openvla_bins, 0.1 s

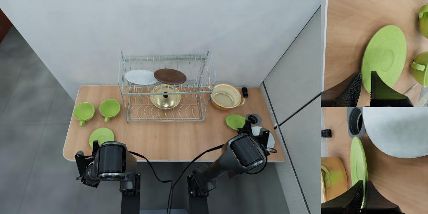R 406 120 966, 9 -27 96, -5 96 28, 7. L -285 213 927, -12 -24 96, -14 -96 -25, 16. Camera 936, 1 -51 -86

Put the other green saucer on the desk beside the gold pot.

128 128 129 128 127 129 51 128 128 128 128 128 128 38
